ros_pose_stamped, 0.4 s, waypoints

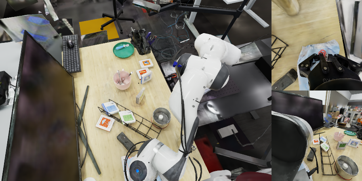R 514 489 37, -27 5 -96, 21 98 -1, 14. Camera 626 513 991, -14 -50 -86, -96 27 0
pose: {position: {x: 0.5142, y: 0.4891, z: 0.0366}, orientation: {x: -0.106, y: -0.985, z: -0.010, w: 0.138}}
gripper: {position: 0.0136}

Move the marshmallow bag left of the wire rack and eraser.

pose: {position: {x: 0.5148, y: 0.4897, z: 0.0344}, orientation: {x: -0.105, y: -0.985, z: -0.010, w: 0.137}}
gripper: {position: 0.0052}
